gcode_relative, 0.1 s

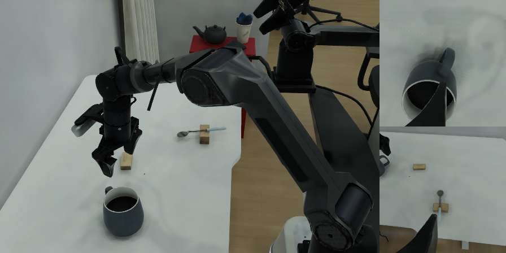R 94 -290 354, 75 9 -65, 11 -99 -1, 100. L 423 47 137, 11 -5 -99, -37 -93 0, 80. Camera 193 707 755, 7 -79 -61, -100 -9 0

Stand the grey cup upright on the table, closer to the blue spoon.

T2 G91 G1 X-3.7 Y11.8 Z-2.4 A0.4 B0.7 C-0.1 S99.8
